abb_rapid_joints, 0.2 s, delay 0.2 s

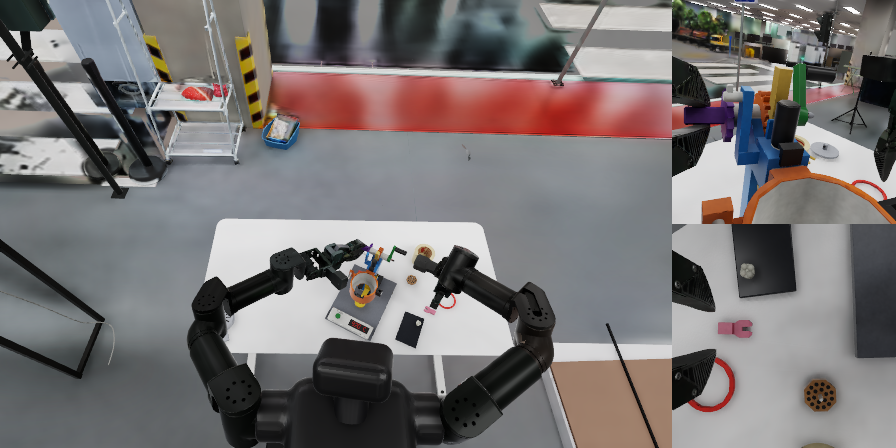R joints -94 -57 108 -98 -42 63 43, 445 -345 90, -2 2 -100, 87 -49 -3, 38. L joints -71 36 -89 -86 -9 -3 -6, 595 -70 214, 51 -79 -34, -35 17 -92, 16. Camera -109 45 1399, 56 -1 -83, 2 -100 2
T_ROB_R: MoveAbsJ [-94.1,-56.6,107.9,-98.5,-42.2,63.2,42.5], vmax, fine, tool0;
T_ROB_R: g_MoveTo 37.6;
T_ROB_L: MoveAbsJ [-70.5,36.0,-88.7,-86.4,-9.5,-3.2,-5.9], vmax, fine, tool0;
T_ROB_L: g_MoveTo 16.0;

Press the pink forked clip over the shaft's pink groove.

T_ROB_R: MoveAbsJ [-90.6,-57.4,105.6,-99.1,-41.4,64.1,40.4], vmax, fine, tool0;
T_ROB_R: g_MoveTo 37.4;
T_ROB_L: MoveAbsJ [-70.5,35.7,-88.7,-86.1,-9.5,-3.7,-5.8], vmax, fine, tool0;
T_ROB_L: g_MoveTo 0.0;
